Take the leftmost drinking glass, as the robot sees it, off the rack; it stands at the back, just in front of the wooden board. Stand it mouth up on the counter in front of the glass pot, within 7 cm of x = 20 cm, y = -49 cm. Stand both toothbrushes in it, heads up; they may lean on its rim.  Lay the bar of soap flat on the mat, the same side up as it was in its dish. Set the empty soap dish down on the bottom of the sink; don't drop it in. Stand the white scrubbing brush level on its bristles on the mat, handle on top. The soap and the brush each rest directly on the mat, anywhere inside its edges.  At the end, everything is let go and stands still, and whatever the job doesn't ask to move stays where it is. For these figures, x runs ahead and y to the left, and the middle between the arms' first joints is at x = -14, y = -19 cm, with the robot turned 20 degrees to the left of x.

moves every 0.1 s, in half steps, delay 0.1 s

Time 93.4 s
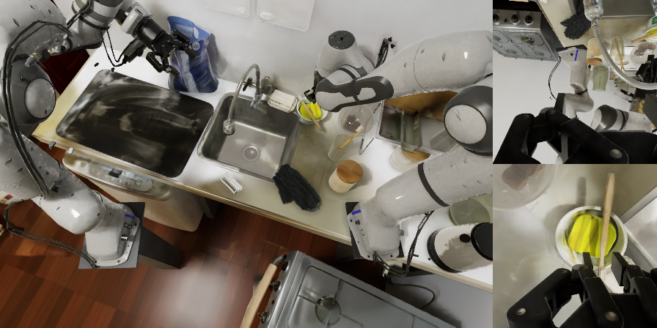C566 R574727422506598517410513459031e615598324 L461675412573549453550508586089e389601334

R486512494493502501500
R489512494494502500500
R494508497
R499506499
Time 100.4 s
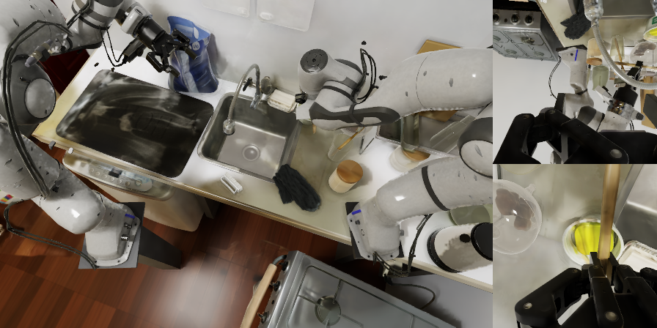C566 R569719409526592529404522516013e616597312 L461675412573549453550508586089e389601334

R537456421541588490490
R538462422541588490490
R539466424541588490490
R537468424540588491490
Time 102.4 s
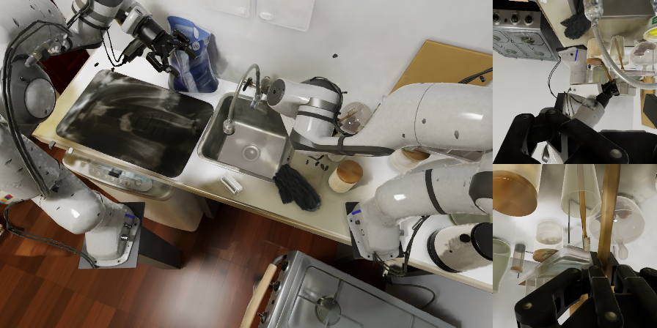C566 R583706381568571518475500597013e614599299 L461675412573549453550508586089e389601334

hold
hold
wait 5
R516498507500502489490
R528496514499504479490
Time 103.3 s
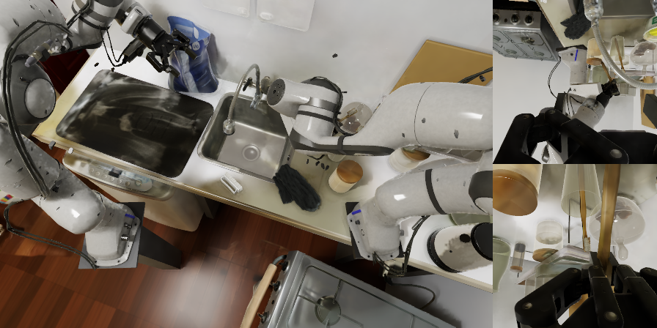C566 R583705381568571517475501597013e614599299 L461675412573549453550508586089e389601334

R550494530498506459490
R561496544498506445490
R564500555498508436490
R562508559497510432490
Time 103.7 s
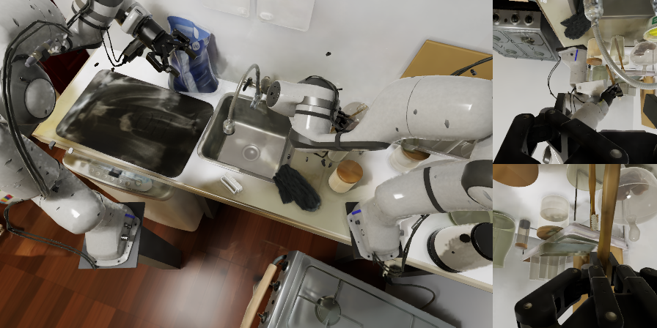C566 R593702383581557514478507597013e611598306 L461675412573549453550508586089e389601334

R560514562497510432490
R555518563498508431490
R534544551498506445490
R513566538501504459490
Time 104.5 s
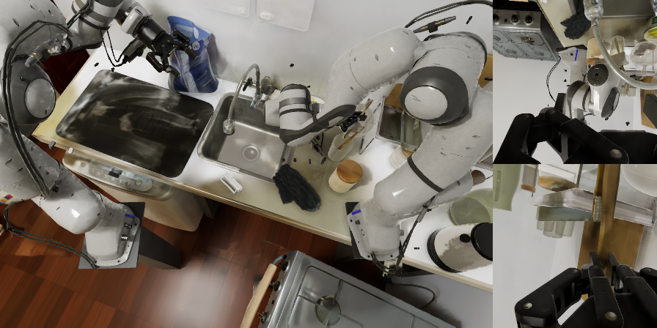C566 R607710390599514504493519598013e599608348 L461675412573549453550508586089e389601334

R466590500507494496490e442558561
R465596499507494496490e435560554
R467594499507494499490
R467592496506494500490
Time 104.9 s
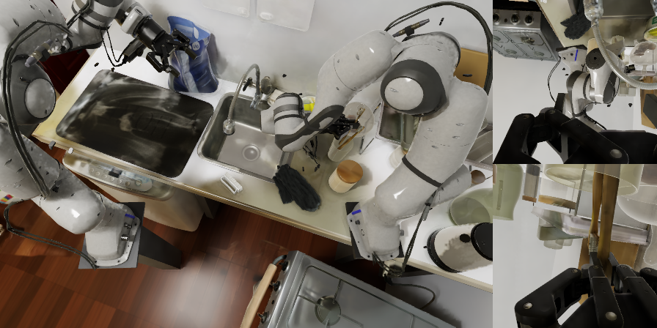C566 R605721389599512504493519598013e594614356 L461675412573549453550508586089e389601334

R473576496506496500490
R479564499507496501490e452536514
R483548503507496501490e460524503
R484534501507496501490
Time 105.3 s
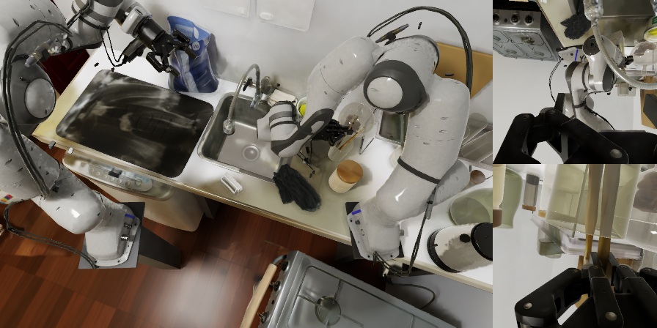C566 R603729388599511505493520598013e588619360 L461675412573549453550508586089e389601334

R484524499506496503490
R486520497506498503490
R489520497504498504490
R492520497504498504490
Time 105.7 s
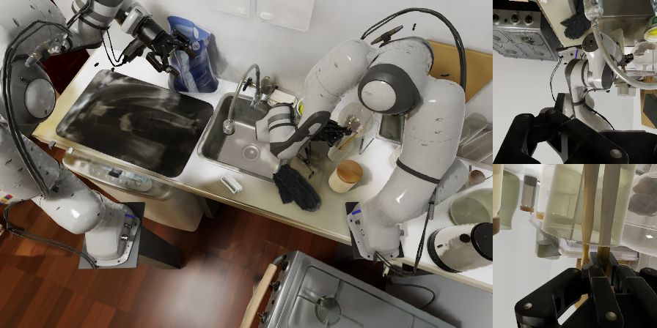C566 R602730388599511506492519598013e586620359 L461675412573549453550508586089e389601334

R492518497
R494512497
R497508497
R500504500
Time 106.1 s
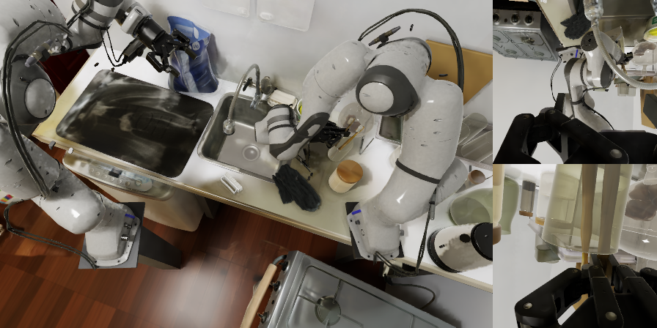C566 R601732388599512507491517598013e585621359 L461675412573549453550508586089e389601334

hold
hold
hold
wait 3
R500498500500500500517
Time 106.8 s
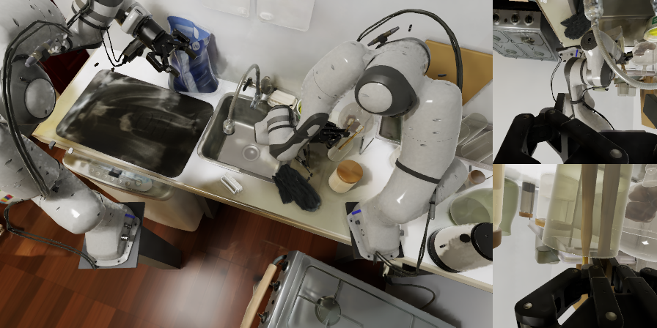C566 R601733388599512507491517598013e585621359 L461675412573549453550508586089e389601334

R500498500500500500517
R500498500500500500517
R500498500500500500509
hold
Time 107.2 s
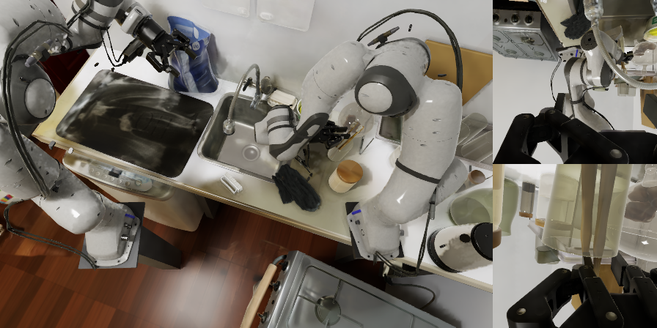C566 R601733388599512507491517598030e585621359 L461675412573549453550508586089e389601334

hold
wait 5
R482488499
R462478496
R432458495499494507500
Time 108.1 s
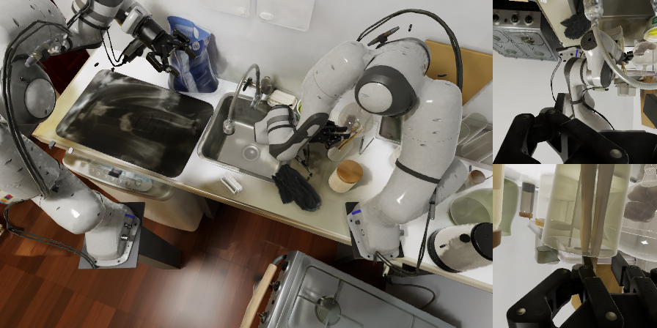C566 R600733388599513507491516598030e585621359 L461675412573549453550508586089e389601334

R408440493497488517500e496456431
R418436495494476531500e527420391
R436432496493466547500
R460438497492460557500
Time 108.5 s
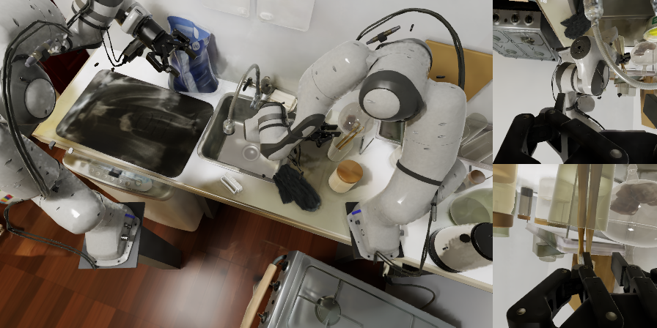C566 R588728388597522512484516597030e585616352 L461675412573549453550508586089e389601334

R487438496492456559500
R501442496492454559500
R506448497490450558500
R504458501487446555500
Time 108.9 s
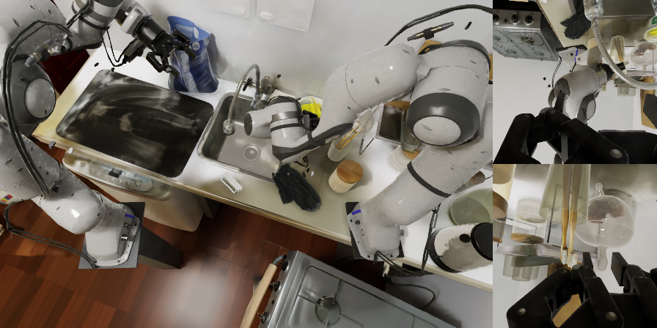C566 R580721389582550528462512592030e598603331 L461675412573549453550508586089e389601334

R500466506485442552500
R494478514480438545500
R489488520478432542500
R479504530473424533500
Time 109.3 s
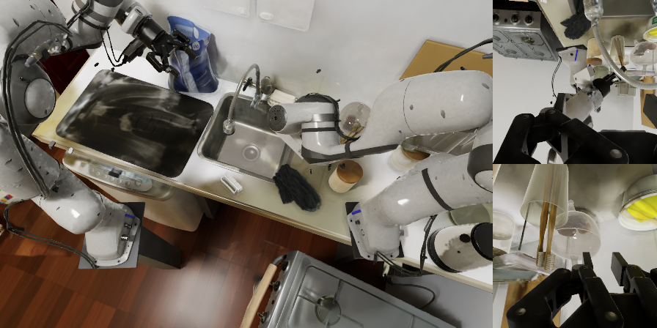C566 R577717392556571542436505577030e616598308 L461675412573549453550508586089e389601334

R468518535473416524500
R456532547473406510500
R446544551475398500500
R439558558477392486500
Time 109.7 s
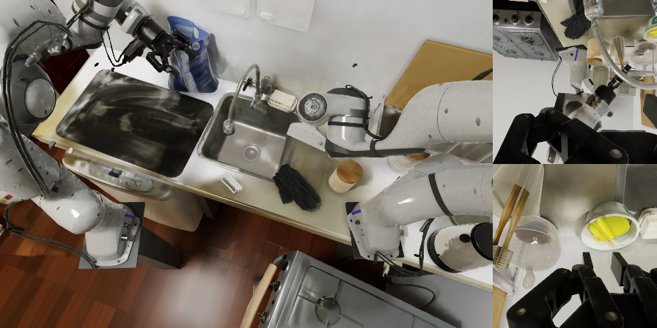C566 R571718399527583549410502544030e625598301 L461675412573549453550508586089e389601334

R434570564479390476500
R430582568482388468495
R422588578484386462495
R418592585487386459495
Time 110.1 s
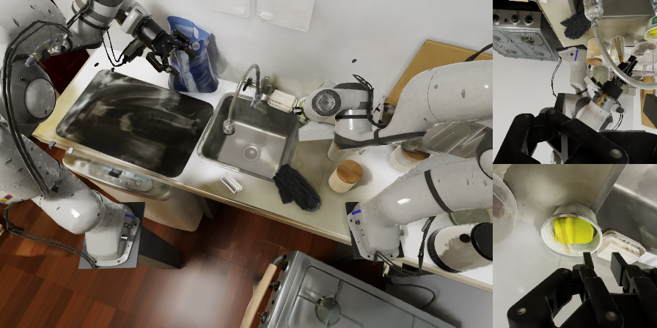C566 R562724407507585552401514491027e621597312 L461675412573549453550508586089e389601334

R418596588487384459500
R418596588489386460500
R420594587487388462500
R432582574490406468500
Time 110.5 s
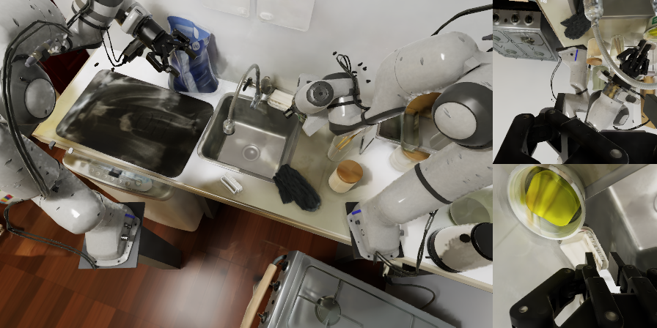C566 R551734418496588548425529441024e610600331 L461675412573549453550508586089e389601334

R442570558491422475500
R459552535496450484500
R472534517496470493500
R482522504497484497500
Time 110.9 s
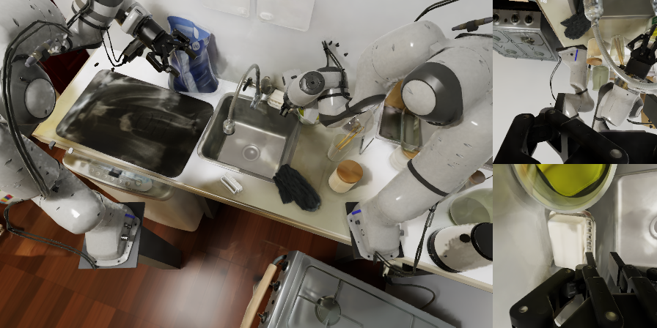C566 R545742427492590543453535419024e604605344 L461675412573549453550508586089e389601334

R490512499499490499500
R493510496499492499500
R494510494499494499500
R496510496
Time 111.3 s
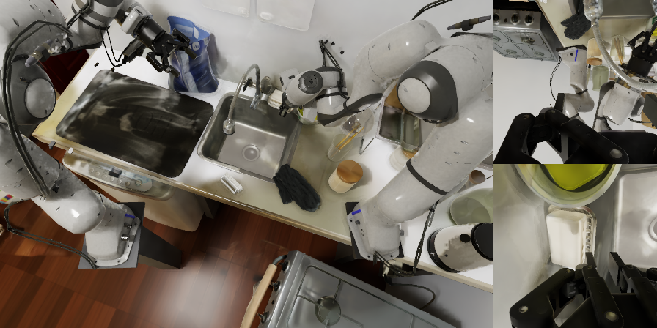C566 R543743428491590543457535417024e603606346 L461675412573549453550508586089e389601334

R497510497
R499506499
hold
hold
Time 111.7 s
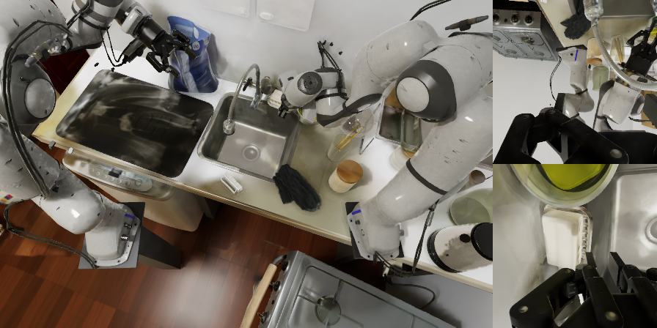C566 R543744427491590542458534416024e603606347 L461675412573549453550508586089e389601334

hold
hold
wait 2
R500514506
R499528513
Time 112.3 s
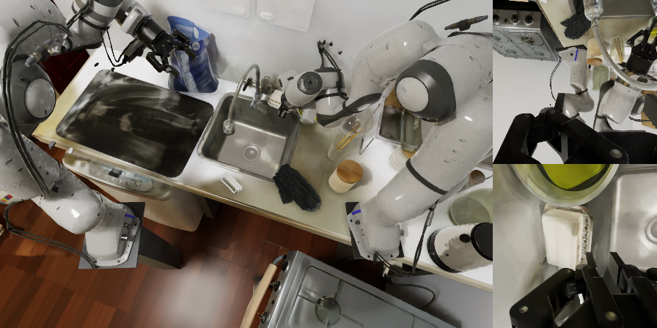C566 R543744427490590542459535416024e602607348 L461675412573549453550508586089e389601334

R496548521
R496562527
R494558525
R492554525
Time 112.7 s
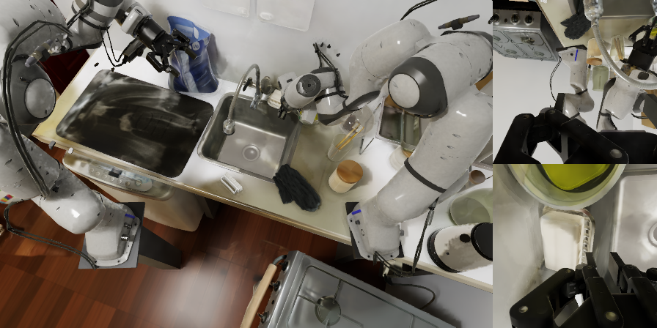C566 R543749429491590542460535415024e601609351 L461675412573549453550508586089e389601334

R489546523
R489534520
R489528517
R490524513
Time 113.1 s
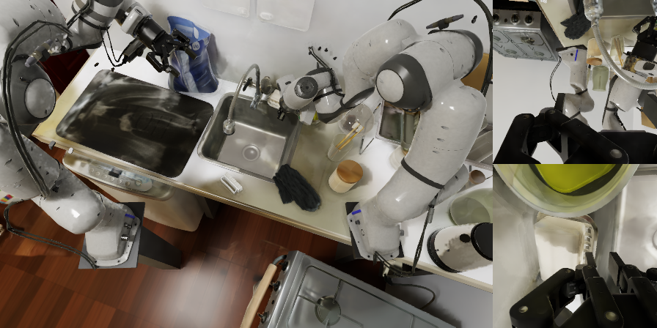C566 R543756432490591541460534415024e598613357 L461675412573549453550508586089e389601334

R492522511
R492520511
R493516510
R493516510
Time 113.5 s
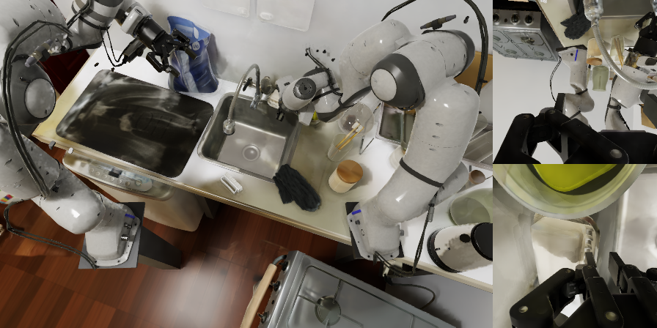C566 R542759433490591541460534415024e596616360 L461675412573549453550508586089e389601334

R493516510
R494512509
R494508506
R496504504
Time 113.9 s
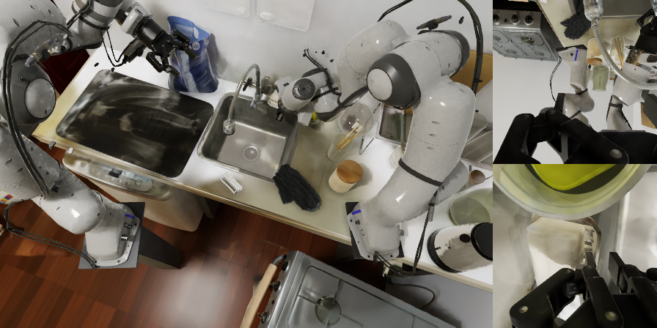C566 R542761434490591541460534415024e596617361 L461675412573549453550508586089e389601334

R497502503
hold
hold
hold
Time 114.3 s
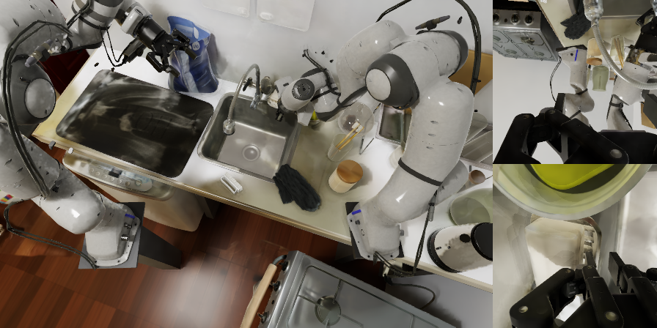C566 R542761434490591541459534415024e595617362 L461675412573549453550508586089e389601334

R499500501500500500477
R499500501500500500477
R500500500499500501480
R501502499499500501489
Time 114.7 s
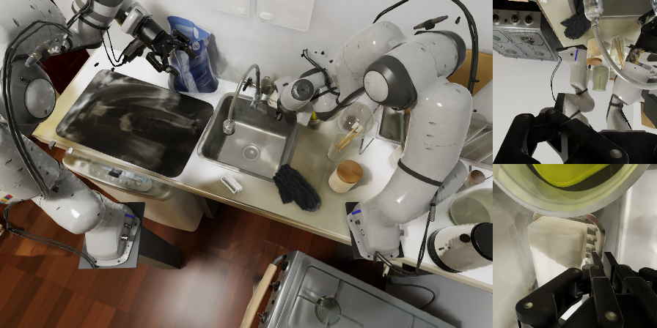C566 R541761435490590542459535416007e594618361 L461675412573549453550508586089e389601334

R500504494
R500504494
R500504494
R500504494
R500504494
R501504496
R501504496
R501504496
R501504496
R501504496
R501504496
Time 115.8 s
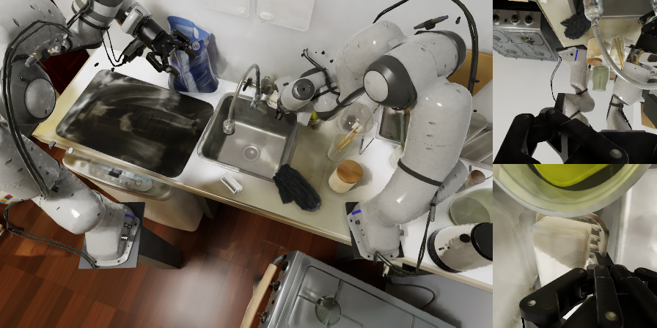C566 R541761435490590542459534416003e594617361 L461675412573549453550508586089e389600334

R500502497
R501502499
R501502499
R501502499
R501502499
R501502499
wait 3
R494496483
R489490469
R477488441 L506508480503500506500
R467484417 L508516460507498510500
R463480393 L518530422513494518500
R463474381 L527536388517492525500
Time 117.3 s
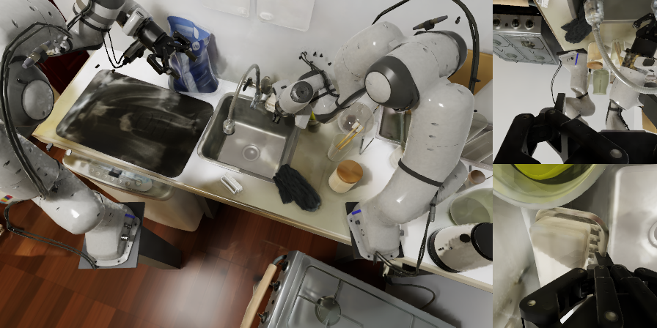C566 R537760429488591540459532415003e594616359 L462677411572552454550508586089e388600332

R464464366504500496497 L531538361520488531500
R467452360507498496497 L529538346521486532500
R470432369510498496498 L526540343523486531500
R470410380514498497498 L522546344523484531500
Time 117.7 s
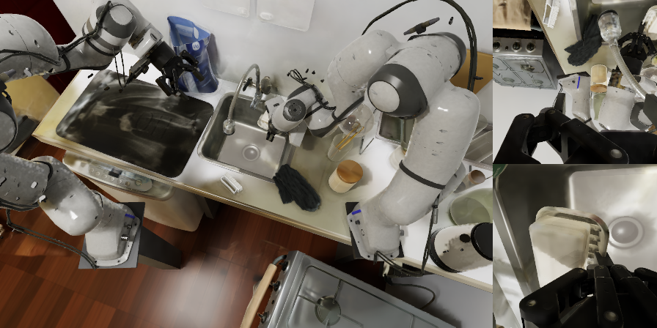C566 R530762406488593535462528412003e592613353 L467685394563567462547506588089e379598317

R470400386516498499498 L526556354523484531500
R471398384517498500498 L531566364521484530500
R470402386517498500498 L546580388518484527500
R467406386517498500498 L556592409517486525500
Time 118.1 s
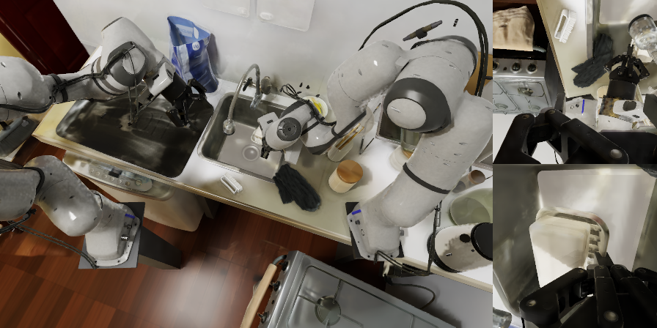C566 R523756385487593534464528411003e593607342 L473693373554580474542501591089e371598302

R459414388516498499498 L572602447510488518494
R452418390516498499498 L586608476504490513494
R443426398516498499498 L596610503499492507493
R437434407516498499498 L602614519494492506500
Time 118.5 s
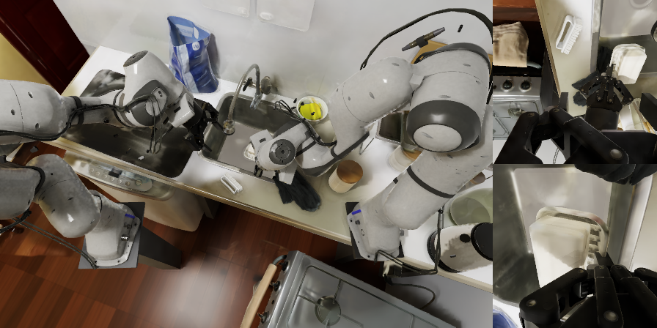C566 R516750365487593535465529411003e595603331 L482706364547586483539496592083e374598302

R445442434514500500498 L595596524492496503500
R452448458513500501498 L586578524492498500500
R465452490514502503498 L565550520493498499500
R476456510514504503498 L548528514494498497500
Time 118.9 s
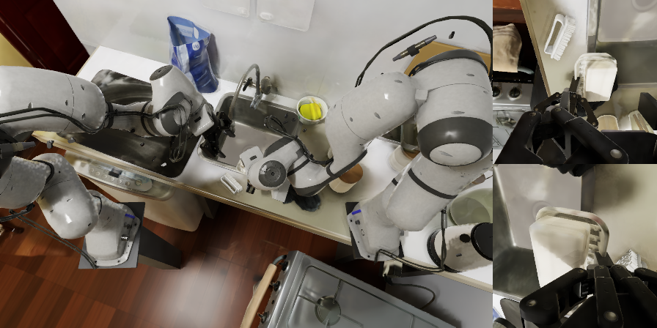C566 R509747350487593536468530410003e594602325 L491719366545588483538498593080e388597313

R483460520511504503498 L535510507494496497500
R485462521511504503498 L528502503496496496500
R485462518511504503498 L524498501496496496500
R483462520511504503498 L523500500496496496500
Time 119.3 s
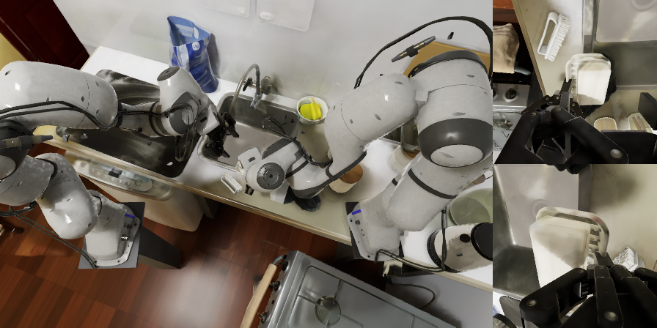C566 R508746350488592536467531411003e594602325 L494721367545588483538499593080e392598316

R484464516510502504498 L518502501
R490470510508502503498 L513506501
R499482504 L507506504
R506492503 L503504503
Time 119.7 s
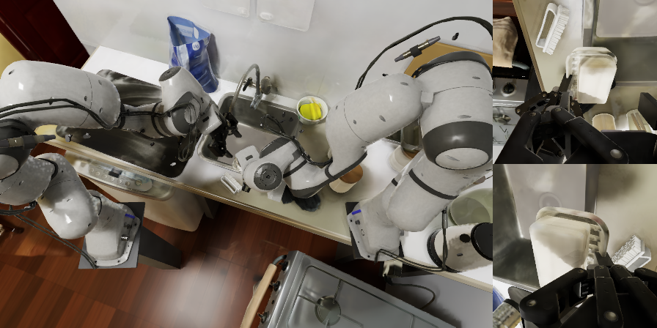C566 R506742352487591540466534412003e595602323 L496721367547587482536499593080e393598317

R507502501
R507506501
R508508500 L497496500
R507508499 L497496500
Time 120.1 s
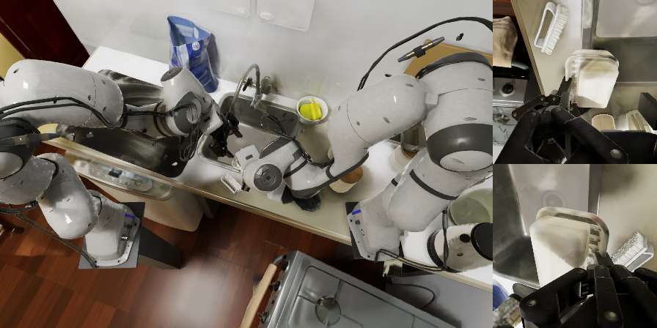C566 R506741352487590542465535413003e596601322 L497722367547587482536500593080e394598318

R503506497 L497496500
R500504497 L497496500
R497502497 L497498500
R497502497 L497498500
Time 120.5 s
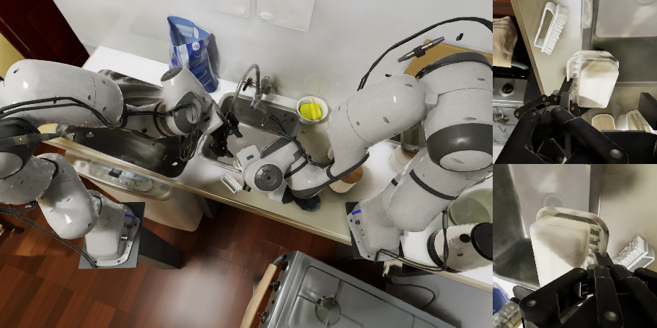C566 R507741352487590542465535413003e596601322 L497722367547587482536500593080e394598318

R497502497 L496498499
R497502497 L496498499
R497502497 L497498497
R497502497 L497498497
L497498497
L497498497
L496498499
L496500499
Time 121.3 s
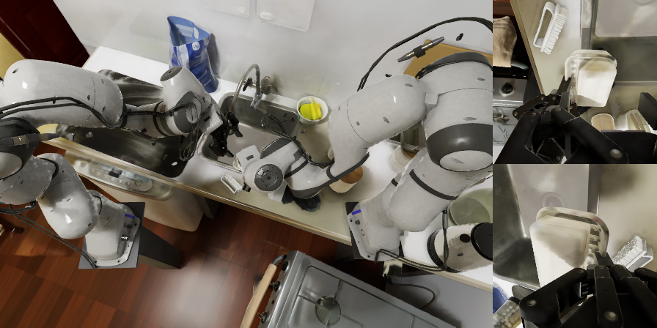C566 R507741352487590541466535413003e596601322 L497722367547586482536499593080e394598317

L496502499
L496502496
L497502497
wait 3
L507512496499500501500
L516526493496500501500
L528546489494500503500
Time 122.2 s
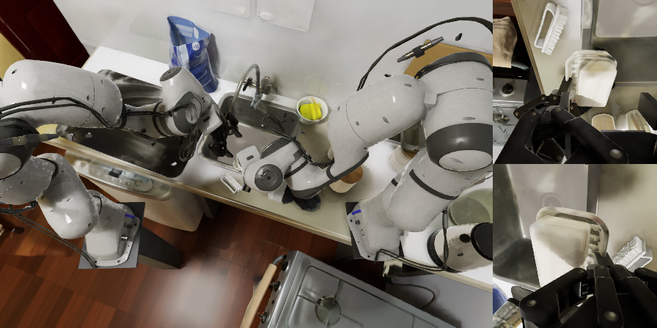C566 R507742352487590541466535413003e596601323 L496722367547587482536500593080e394598318

L538560490494500503500
L538560496
L544558501
L544552504
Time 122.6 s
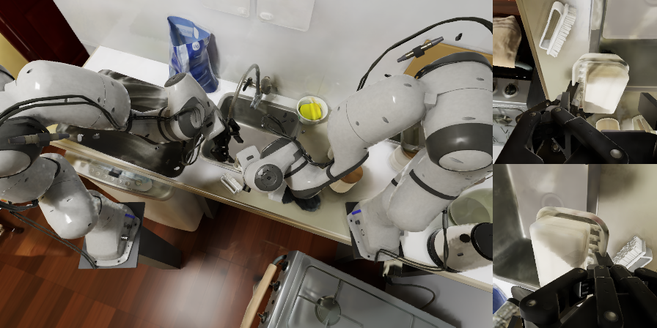C566 R507742352487590541466535413003e596601323 L498727364546587480536503593080e398599320

L542544506
L540540506
L535534507
L535532507
